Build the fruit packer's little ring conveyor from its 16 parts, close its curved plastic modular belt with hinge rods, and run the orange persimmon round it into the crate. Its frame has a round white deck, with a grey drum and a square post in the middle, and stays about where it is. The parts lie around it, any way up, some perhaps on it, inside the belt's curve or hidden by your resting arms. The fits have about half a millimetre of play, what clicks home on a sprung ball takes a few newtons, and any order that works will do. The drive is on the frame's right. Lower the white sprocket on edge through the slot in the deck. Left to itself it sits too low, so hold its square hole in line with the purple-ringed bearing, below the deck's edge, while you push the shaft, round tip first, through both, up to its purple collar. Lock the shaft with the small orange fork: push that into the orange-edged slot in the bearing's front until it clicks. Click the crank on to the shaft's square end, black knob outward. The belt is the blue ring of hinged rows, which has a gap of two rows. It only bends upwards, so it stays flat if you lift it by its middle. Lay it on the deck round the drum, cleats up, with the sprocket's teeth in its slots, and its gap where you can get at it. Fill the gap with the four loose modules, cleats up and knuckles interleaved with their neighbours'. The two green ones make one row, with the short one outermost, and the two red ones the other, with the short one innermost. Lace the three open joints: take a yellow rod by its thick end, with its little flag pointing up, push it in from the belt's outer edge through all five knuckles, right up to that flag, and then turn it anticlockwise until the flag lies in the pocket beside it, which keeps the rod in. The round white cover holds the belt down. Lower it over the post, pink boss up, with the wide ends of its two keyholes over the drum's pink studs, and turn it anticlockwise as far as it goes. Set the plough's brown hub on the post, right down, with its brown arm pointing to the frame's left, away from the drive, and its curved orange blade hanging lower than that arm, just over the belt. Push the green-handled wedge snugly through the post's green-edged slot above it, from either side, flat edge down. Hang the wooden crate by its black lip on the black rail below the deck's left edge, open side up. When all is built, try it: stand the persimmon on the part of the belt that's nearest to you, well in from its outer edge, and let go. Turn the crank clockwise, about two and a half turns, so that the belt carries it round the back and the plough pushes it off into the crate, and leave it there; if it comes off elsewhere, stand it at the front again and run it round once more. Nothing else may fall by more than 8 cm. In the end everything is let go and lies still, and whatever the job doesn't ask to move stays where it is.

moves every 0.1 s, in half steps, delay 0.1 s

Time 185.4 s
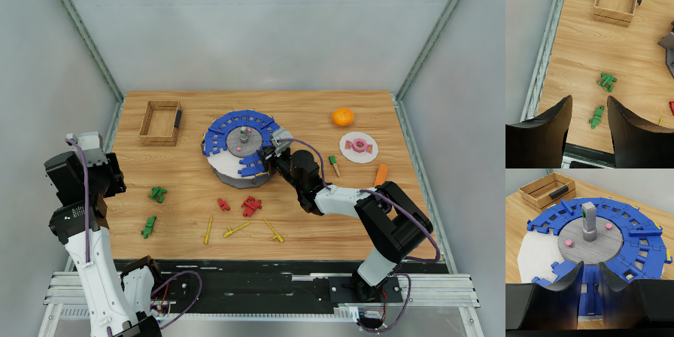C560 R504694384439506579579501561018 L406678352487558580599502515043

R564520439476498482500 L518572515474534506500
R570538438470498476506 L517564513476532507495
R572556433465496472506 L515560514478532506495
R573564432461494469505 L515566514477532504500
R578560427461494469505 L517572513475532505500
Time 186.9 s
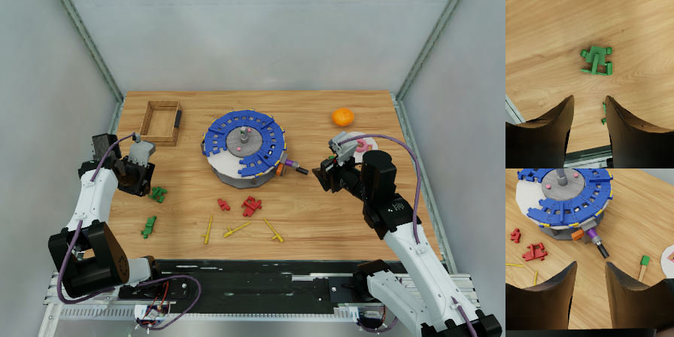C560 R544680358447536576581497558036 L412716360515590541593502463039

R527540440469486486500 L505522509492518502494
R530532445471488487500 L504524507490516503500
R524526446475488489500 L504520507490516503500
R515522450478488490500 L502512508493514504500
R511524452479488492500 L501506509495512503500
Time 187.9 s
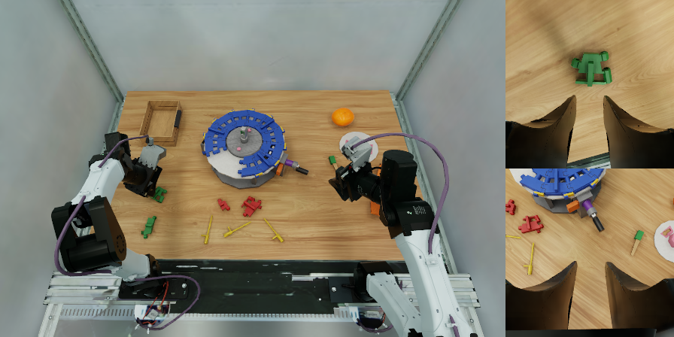C560 R553681351449548571580496560036 L414723361518593531588499452033

R497522467483490498500 L499498503497504502500
R494522471483490498500 L498496501
R494520471484492500500 L498494501
R494520474486492499500 L497496499
R495520475486494499500 L499496498
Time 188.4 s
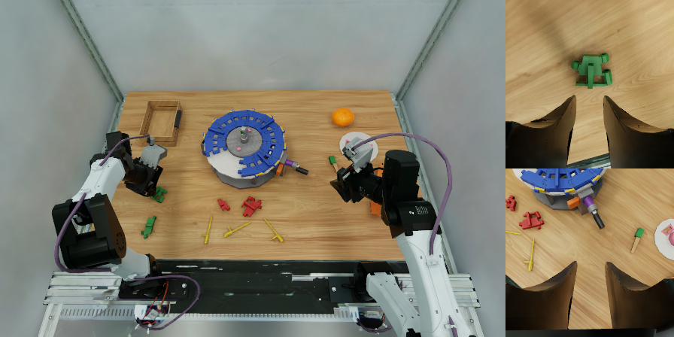C560 R553681350448549570579496561036 L414724361518593531587499452033

R495520475486494499500 L499496498
R495520475486494499500 L499496498
R495520475486494499500 L499496498
R495520475486494499500 L499496498
R496518477486494499500
R495516480488494500500 L501500495
R496512486491496501500 L502502492
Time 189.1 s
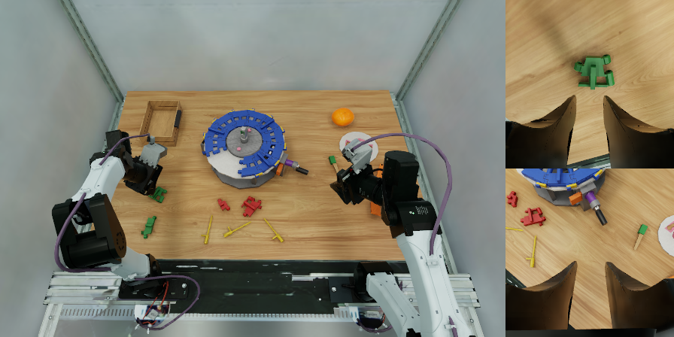C560 R553682348448552568579498562036 L413723362518593531587500451033

R496510489493496500500 L500502493
R498510492494496501500 L500502493
R498508492494498501500 L500500496
R498508492494498501500 L500500496
R499508494494498501500 L500500496
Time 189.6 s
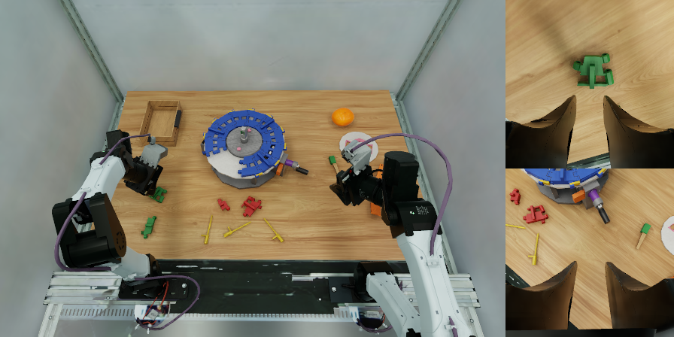C560 R553682347447552567578499563036 L414723362518594530587499450033

R499508494494498501500 L500500496
R499508494 L500502496
R499508494 L500502496
R500508493
R501508495
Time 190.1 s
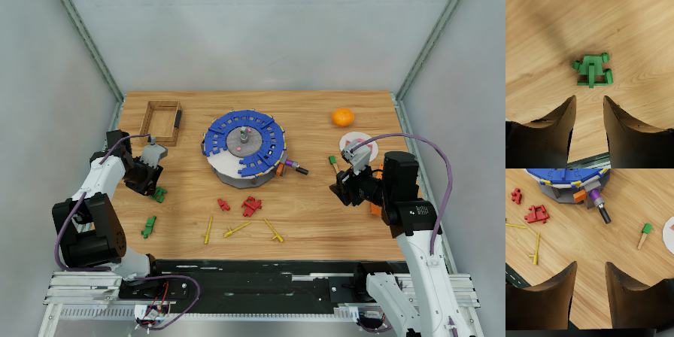C560 R553683347446552566578499563036 L414723362518594530587499450033

R501506497
R501506497
R501506497
R501506497 L501506497
R501506497 L501512497
R501506497 L502524499
R501506497 L503532501500502500500
R501506497 L504538502
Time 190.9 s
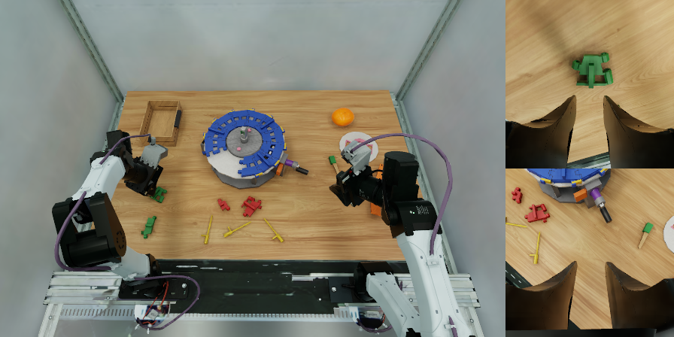C560 R553683347446553566577500563036 L414724362518594529587499450033

R501504497 L504538500
R501504497 L505534501
L504530502
L504526502
L503526501
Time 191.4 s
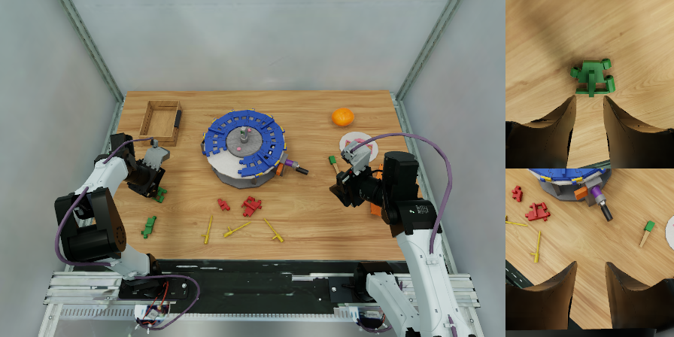C560 R553683346446554565577501563036 L414728363518594529586499449033

L504526500
L503522498
L504520495
L502516496
L503514494
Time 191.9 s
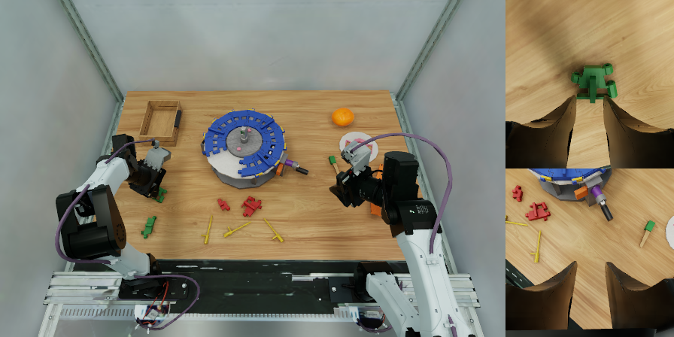C560 R553683346446554565577501563036 L414730363518594530586499449033

L503514494
L503514494
L503514494
L503514494
L503514494
L503514494
L503512494
L502508496
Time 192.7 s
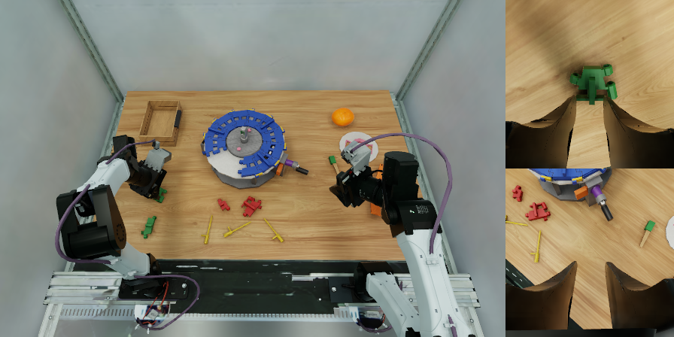C560 R553683346446554565577501563036 L414731363518594529586499449033

hold
hold
hold
hold
hold
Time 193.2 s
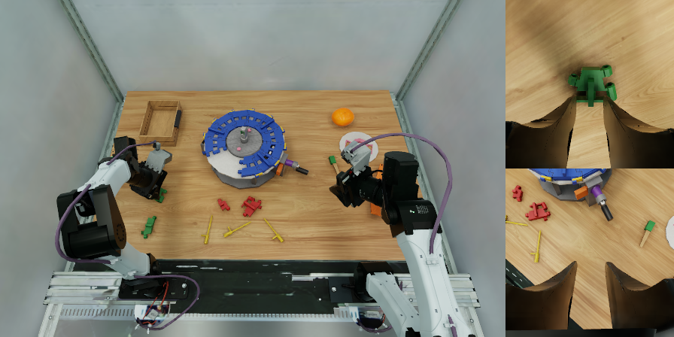C560 R553683346446554565577501563036 L414732363518594530586499449033

L501500497497498499467
L499500498498498501467
L499498498500498500479
L499498498500500500494
L499500498498500501494
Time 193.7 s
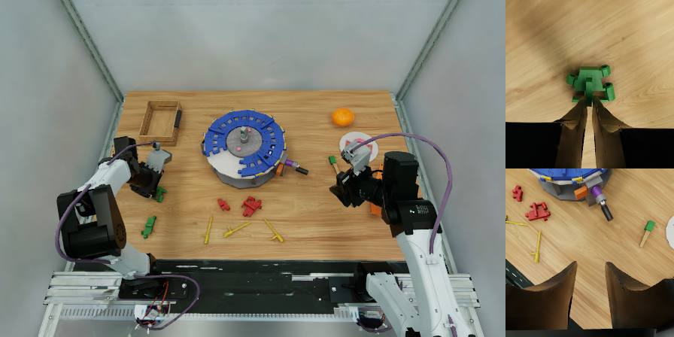C560 R553683346446554565577501563036 L414732363518594529586499449006

L499498498500500500494
L499498498
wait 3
L499486498
L502474499
L502444499
L502416499
L521384513503504501494
L545368525504508500494
L576370527502514499494
L594378522499514498494
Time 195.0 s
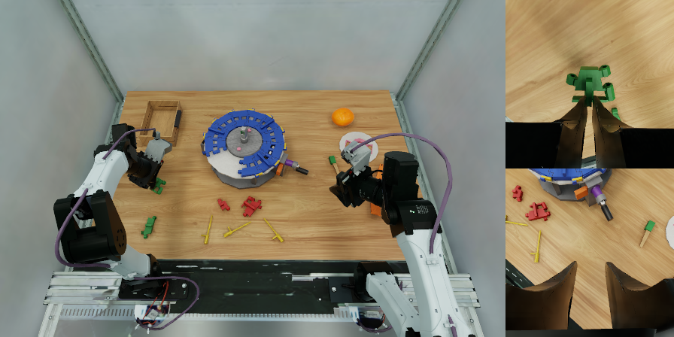C560 R553683346446554565577501563036 L420716367519593530583500445006

L601388518495514499494
L601396518493512500494
L590422519491510501494
L581446515491508501494
L574460512491508501494
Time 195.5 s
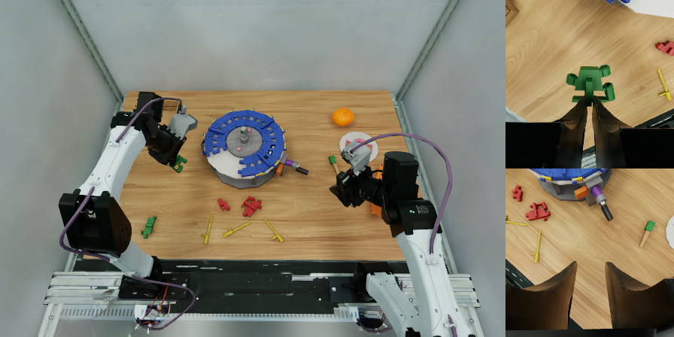C560 R553683346446554565577501563036 L441698374524593528575501434007

L548470507494504501494
L552476514496506500494
L559484519498506501494
L574486528498510501494
L561488522500508500494
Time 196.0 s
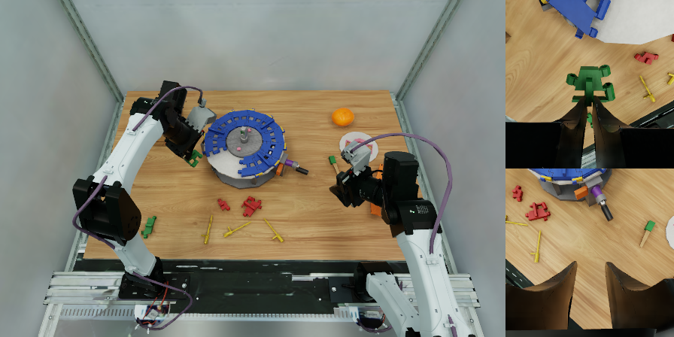C560 R553683346446554565577501563036 L453695377525594524570499429007

L559490521500508500494
L552492521500506500494
L554492529502506499494
L554496524502508499494
L542494517
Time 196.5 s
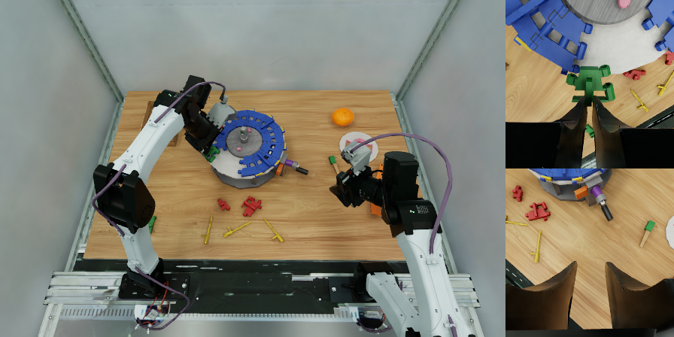C560 R553683346446554565577501563036 L465697382527594521565498424006

L530496512
L521496513504502500494
L518500510
L518500515
L519504517503502498494
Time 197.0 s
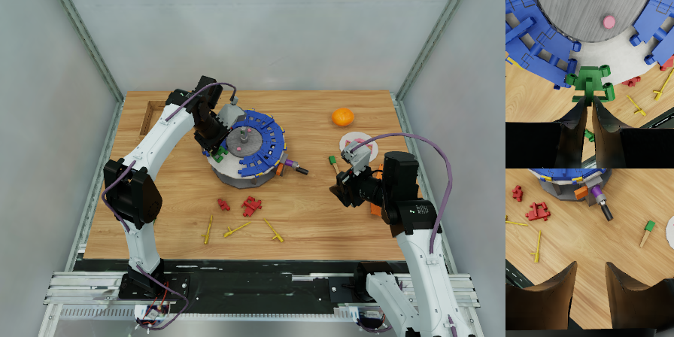C560 R553683346446554565577501563036 L469699382527594520563498422006

L519506517
L518504519
L517498518505502497494
L515492517507500496494
L512488516507500496494
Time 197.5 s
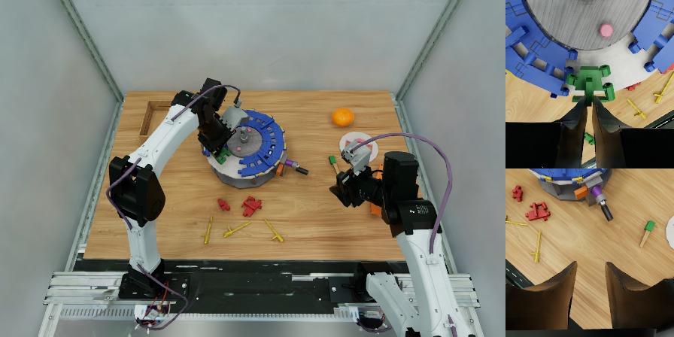C560 R553683346446554565577501563036 L471702383526595518562497422006

L511486515507500496494
L510486513507500496494
L510486513507500496494
L510486513507500496494
L509486511505500497494
L509486511505500497494
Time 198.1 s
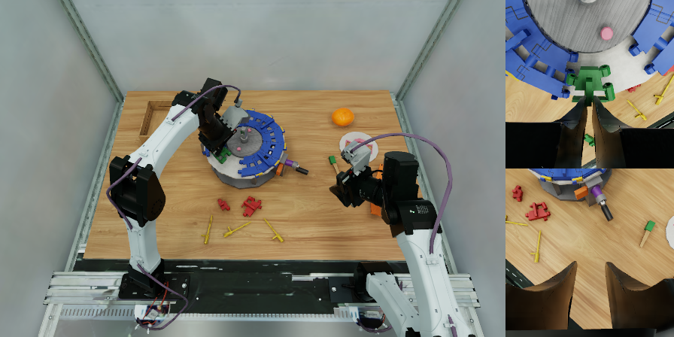C560 R553683346446554565577501563036 L471701383527594519562498422006

L509486511505500497494
L506488510
L506488510
L506488510
L506488510
L506488510
L506488510
L505492509
L503496505
L502498503
L504498502
L504498502
L502498503
L502498503
L502498503
L502498503
L502498503
L505502504
L506508506
L506508506
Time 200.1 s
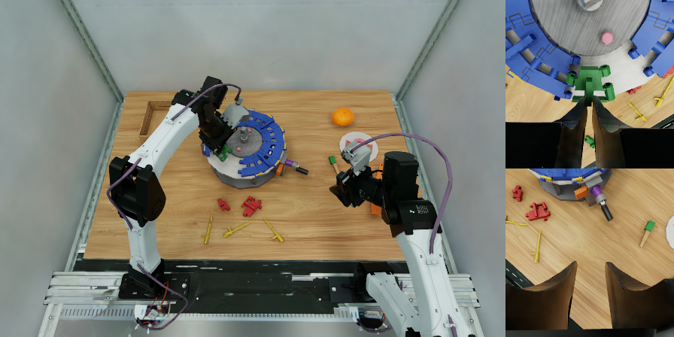C560 R553683346446554565577501563036 L472700385528594521562499422006

L504508502
L503506501
L502504499
L501504497
L501504497
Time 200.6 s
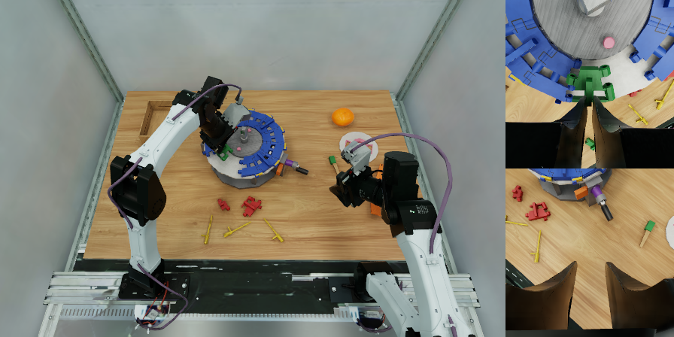C560 R553683346446554565577501563036 L473701385528594521562499422006

L501504497
L501504497
L501504497
L501504497
L501504497
L501504497
L501504497
L499504498
L499504498
L499504498
L499504498
L499504498
L499504498
L499504498
L499504498
L499504498
L499504498
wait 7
L499506498
L499510498
L500510500
hold
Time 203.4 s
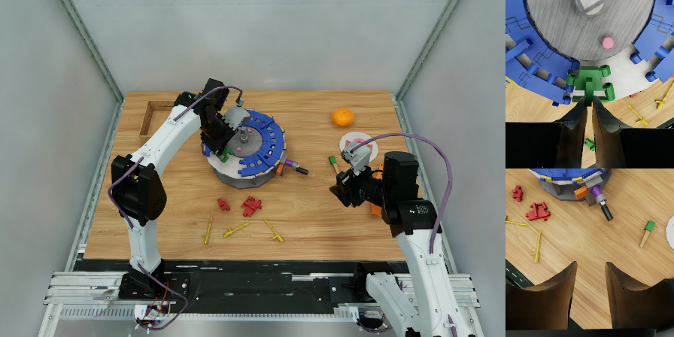C560 R553683346446554565577501563036 L472704384527594520562498422006

L502494503
L501494502
L501494502
L500494500
L500494500
L500494500
L500494500
L500494500
L500494500
L500494500
L500494500
L500494500
L500494500
L500494500
L500494500
L500494500
L500494500
L500494500
L500496500
L500496500
L500496500
L500496500
L500496500
L500496500
L500498500
L500500500
L500506500
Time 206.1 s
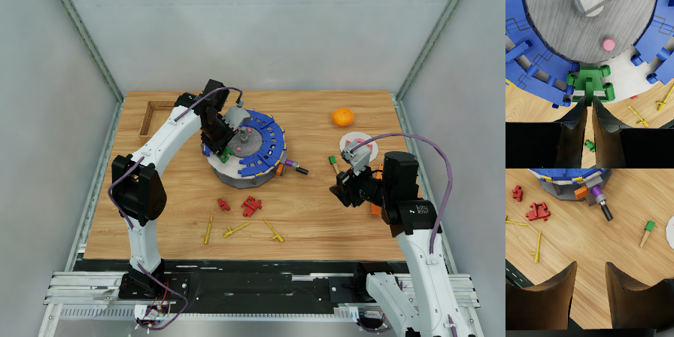C560 R553683346446554565577501563036 L473704385528594520562499422006

L500512500
L500510500
L501510502
L502508503
L502508503
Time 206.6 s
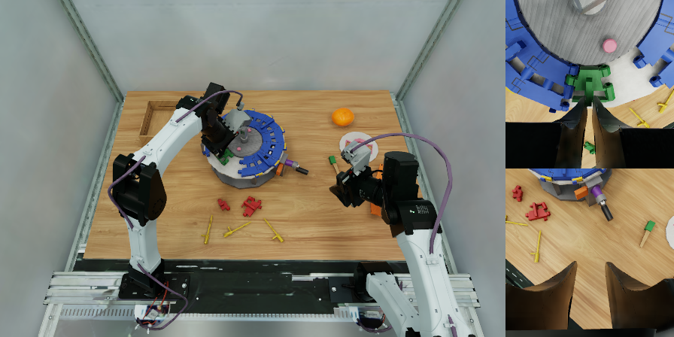C560 R553683346446554565577501563036 L473707385527594520562498422006

hold
hold
hold
hold
L501500502502500499514
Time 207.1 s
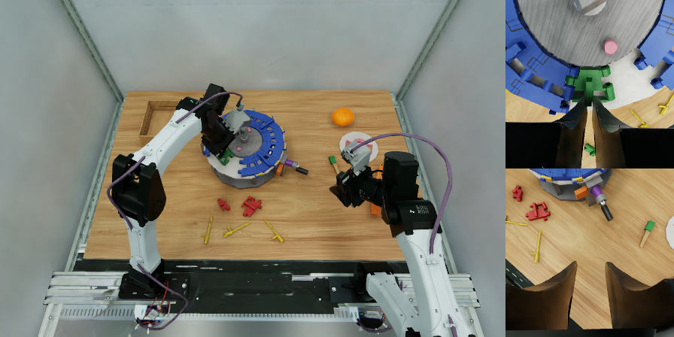C560 R553683346446554565577501563036 L473707385528594520562499422006

L500500500500500500508
L500500500500500500506
hold
hold
L498498497
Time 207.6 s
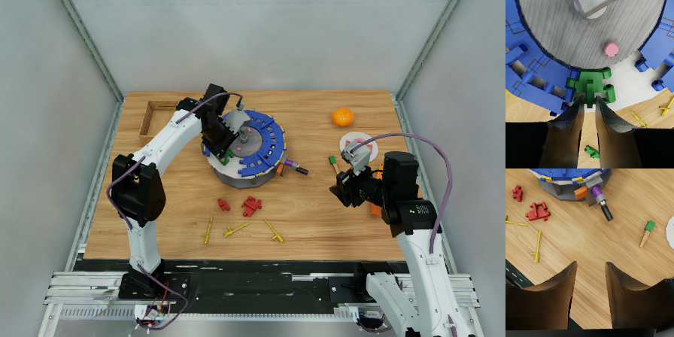C560 R553683346446554565577501563036 L473707385528594521562499422014

hold
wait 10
L499492498
L499488498
L495466496
L494446497
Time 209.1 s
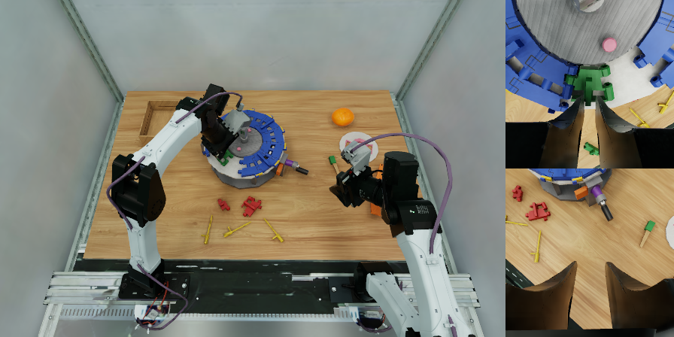C560 R553683346446554565577501563036 L472706384527594519562498422014

L494442471506504494500
L496448442508510490500
L496464438507510491500
L501476430510512489511
L508490430511516487511
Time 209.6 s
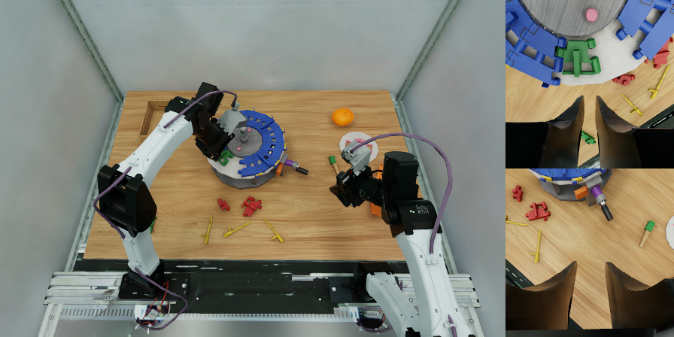C560 R553683346446554565577501563036 L470696376531593522561499421016

L506508420509518488508
L509518425513518486506
L513524435518518483505
L513534444518518483500
L514552464515514486500
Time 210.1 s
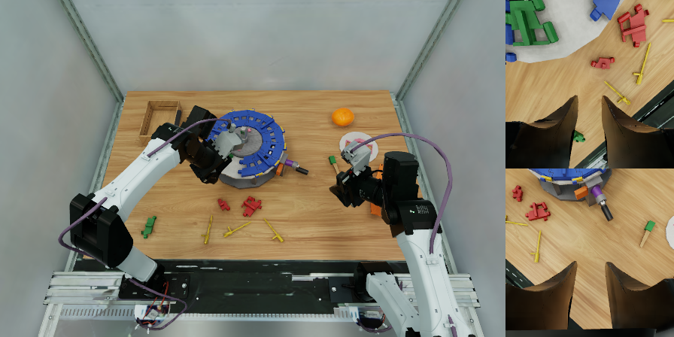C560 R553683346446554565577501563036 L469701356537591520554496416029

L517564485515512486500
L517574497515510489500
L516556504513508490500
L518542510516508491500
L519532517517508490500
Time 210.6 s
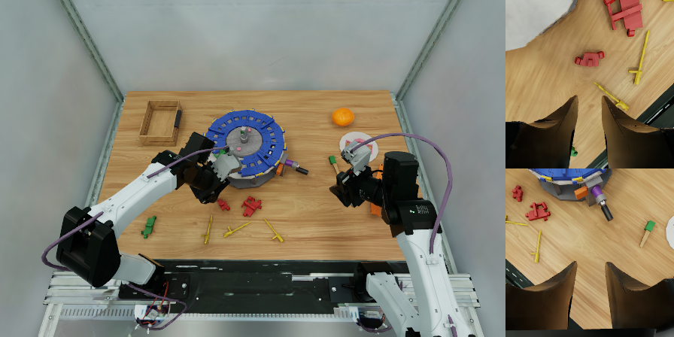C560 R553683346446554565577501563036 L468713350540590520552496415029

L517534513514508492500
L514534508512508493500
L513528511510508494500
L512528509510508494500
L512524509509508495500
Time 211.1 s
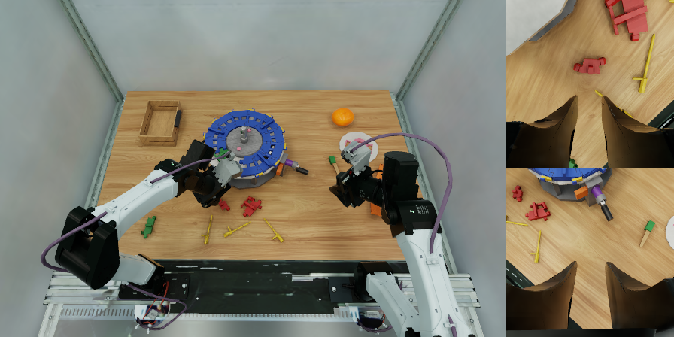C560 R553683346446554565577501563036 L469718350541588522551497414029

L511524507509506495500
L510524506507506496500
L509526504507506496500
L509520504507506496500
L510516506507506496500
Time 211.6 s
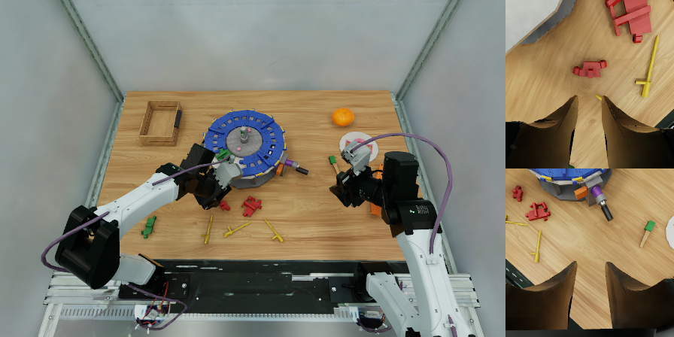C560 R553683346446554565577501563036 L469721350542588523551498414029

L510510506505506497500
L509510507505506497500
L507510505505506497500
L507510505505506497500
L507510505505506497500
L506510503505506497500
L506510503503506498500
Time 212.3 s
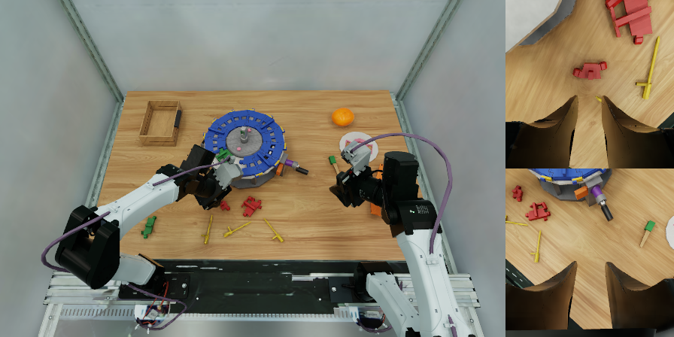C560 R553683346446554565577501563036 L469722351543587524551498414029

L506508503503506498500
L506506503503504498500
L505506504503504498500
L505506504
L505506504
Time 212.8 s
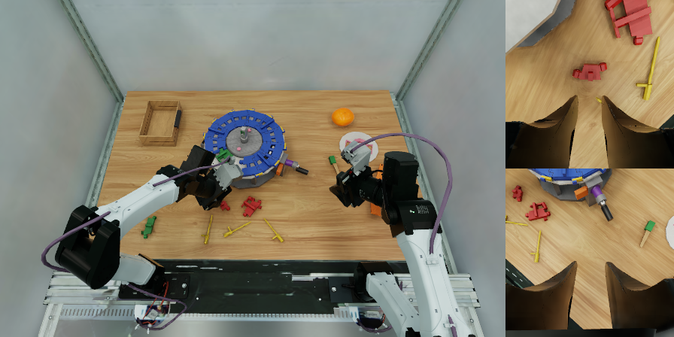C560 R553683346446554565577501563036 L470722351543587524550498414029

L504506502
L504506502
L504506502
L504506502
L504506502
L504506502
L503504501
L503504501
hold
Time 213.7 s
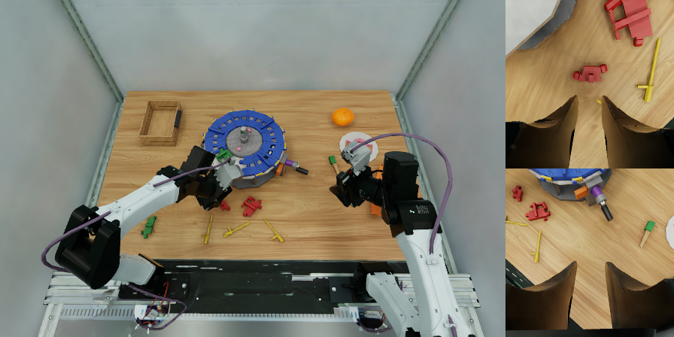C560 R553683346446554565577501563036 L470722351544586524549499413029

hold
hold
hold
L503508501
L505512501
L508524502
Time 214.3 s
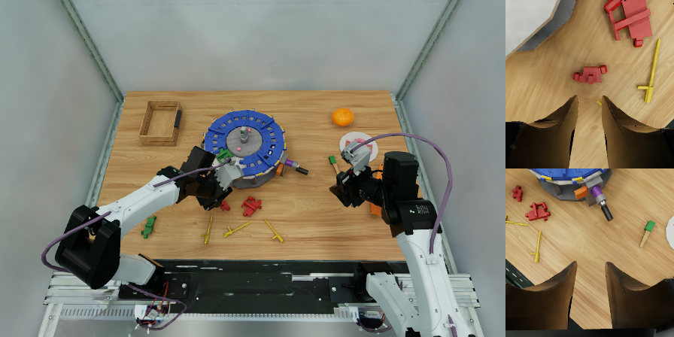C560 R553683346446554565577501563036 L470723351545586525549500413029

L509532504
L509534504
L510526508
L509520511
L508520509
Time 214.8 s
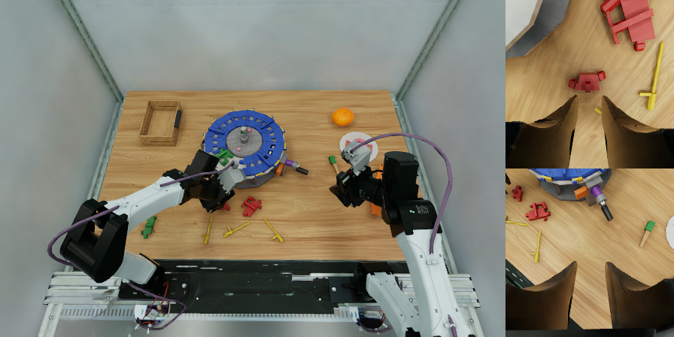C560 R553683346446554565577501563036 L472728351545586523547499412029

L504518507
L503518505
L504518507
L503514505
L499512503
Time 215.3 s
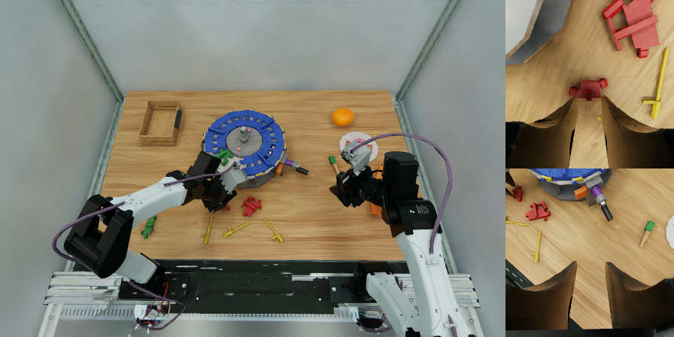C560 R553683346446554565577501563036 L473730352545586524547500411029

L499508503
L497506502
L497506502
L497506502
L496506500
L496506500
L496506500
L496506500
L496506500
L496506500
L497506502
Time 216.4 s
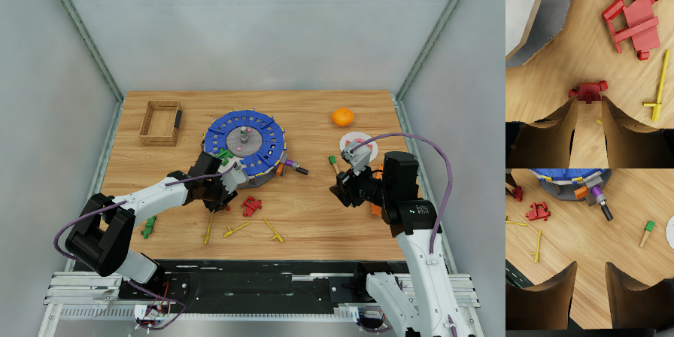C560 R553683346446554565577501563036 L474731352545586523547499412029

L497502502
hold
L498498504
L498498504
L498498504
L498498504
L498498504
L498498504
hold
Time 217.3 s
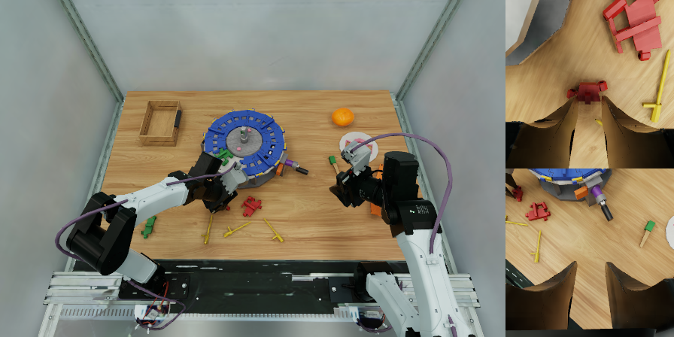C560 R553683346446554565577501563036 L473731352545586523548499412029

hold
L499498503500500500471
L500498500500500500471
L500500500500502500482
L500500500500502500495
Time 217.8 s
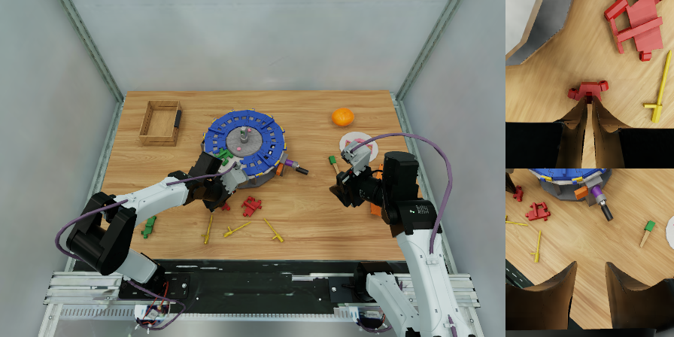C560 R553683346446554565577501563036 L473731352545586524548499413006

L500500500500502500495
L500500500500502500495
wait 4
L502486499
L502474499
L502448499
L500422500
L504386507503500498494
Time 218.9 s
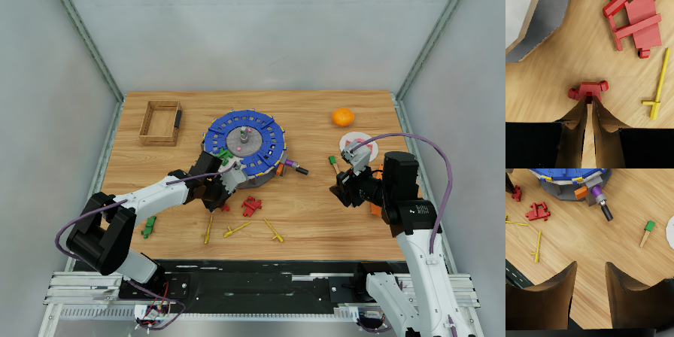C560 R553683346446554565577501563036 L473729352543587522548498413006

L504364507503498498494
L502352508502494499494
L499352503498490501494
L497360506495482503494
L497366511491474505494
